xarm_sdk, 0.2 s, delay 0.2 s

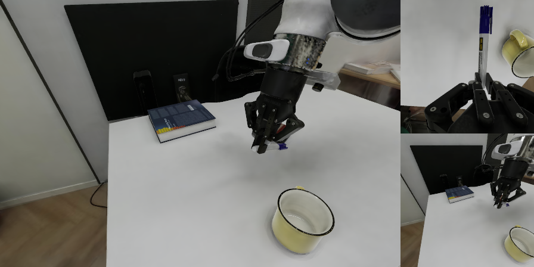R 485 314 148, -11 28 -95, -98 -22 5, 15. Camera 239 541 410, 77 -27 -58, -36 -93 -4
arm.set_servo_cartesian([485.1, 314.2, 148.3, 177.1, 17.3, -78.4])
arm.set_gripper_position(140)

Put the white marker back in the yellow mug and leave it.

arm.set_servo_cartesian([414.6, 321.9, 189.4, 178.2, 33.1, -74.6])
arm.set_gripper_position(3)
